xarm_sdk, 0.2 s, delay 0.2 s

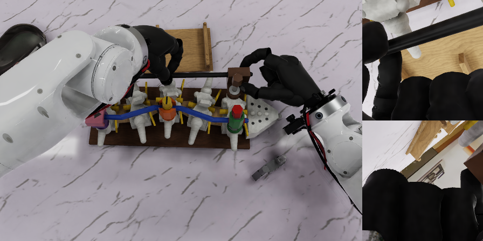R 476 -118 85, 5 99 -14, -100 5 -2, 27, tips -17 -126 207, -9 -158 202, -24 -125 103, -9 -127 94, 10 -120 89. L 475 28 98, -30 -50 -81, 94 -3 -33, 5, tips 6 153 187, 5 157 181, -15 136 94, 0 135 82, 16 126 79. Camera 151 -2 700, 35 2 -93, 0 -100 -2
right.set_servo_cartesian([476.1, -118.4, 85.1, -170.4, 81.7, -83.2])
right.set_gripper_position(248)
right.move_thumb(-16.8, -125.7, 206.9)
right.move_index(-9.2, -157.8, 202.0)
right.move_middle(-24.2, -124.9, 103.2)
right.move_ring(-8.6, -126.9, 94.0)
right.move_little(9.8, -120.1, 89.3)
left.set_servo_cartesian([475.0, 27.6, 97.7, -157.7, 28.5, 99.5])
left.set_gripper_position(50)
left.move_thumb(6.2, 153.5, 187.2)
left.move_index(5.2, 157.0, 181.2)
left.move_middle(-14.8, 135.7, 93.9)
left.move_ring(0.3, 135.5, 82.4)
left.move_little(15.9, 126.5, 79.4)

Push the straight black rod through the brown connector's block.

right.set_servo_cartesian([473.4, -112.7, 87.3, -168.0, 82.0, -80.0])
right.set_gripper_position(306)
right.move_thumb(-16.7, -125.8, 206.8)
left.set_servo_cartesian([481.0, 26.8, 95.3, -157.8, 28.5, 99.6])
left.set_gripper_position(0)
left.move_thumb(5.8, 153.4, 187.6)
left.move_index(5.1, 157.1, 181.3)
